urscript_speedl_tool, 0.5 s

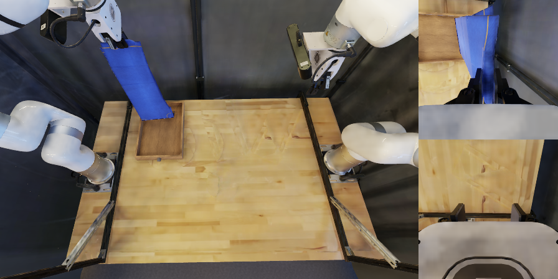R 328 523 454, 0 100 0, -4 0 100, 65. L -262 404 515, -2 95 31, -7 -31 95, 12. Camera 890, -1 90 43, 100 1 0

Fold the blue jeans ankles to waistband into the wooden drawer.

speedl(in_tool([0.000, 0.000, 0.000, 0.00, 0.00, 0.00]), a=5) # right
rq_move(65) # right
speedl(in_tool([-0.022, -0.109, 0.054, 0.08, -0.04, 0.06]), a=5) # left
rq_move(255) # left
